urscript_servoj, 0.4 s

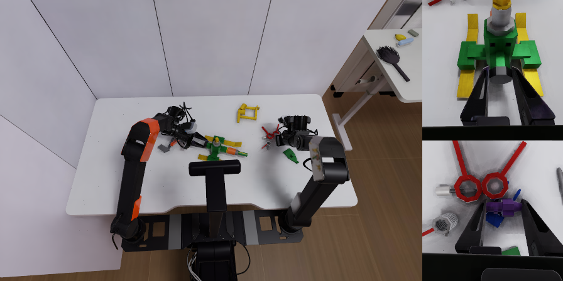R joints -5 100 -45 -3 8 -12, 365 -341 17, 57 7 -82, 16 -99 3, 43. L joints -24 132 -91 31 -67 75, 331 18 43, -28 -88 -38, -95 30 0, 29. Camera -144 24 921, 49 -3 -87, -5 -100 1
servoj([-0.0925, 1.7454, -0.7779, -0.0488, 0.1330, -0.2146]) # right
rq_move(138) # right
servoj([-0.4190, 2.3006, -1.5820, 0.5493, -1.1655, 1.3159]) # left
rq_move(176) # left

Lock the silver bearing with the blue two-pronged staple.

servoj([-0.0953, 1.7195, -0.8343, 0.0369, 0.1348, -0.2167]) # right
rq_move(255) # right
rq_move(192) # left
